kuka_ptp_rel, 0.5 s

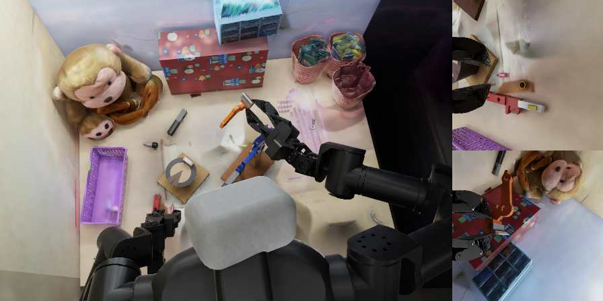R joints -45 -64 78 -124 -25 12 -28, 512 -96 278, 85 50 -16, 48 -63 61, 25. L joints 26 31 -4 -139 -108 -66 -54, 270 195 67, 45 -5 -89, 14 99 1, 29. Camera 6 15 1266, 35 -2 -93, -10 -99 -2

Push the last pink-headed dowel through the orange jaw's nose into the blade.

R: GRIP(0.0)
L: PTP_REL {A1 1.20, A2 0.35, A3 0.30, A4 0.32, A5 -1.11, A6 0.77, A7 1.01}
L: GRIP(28.8)
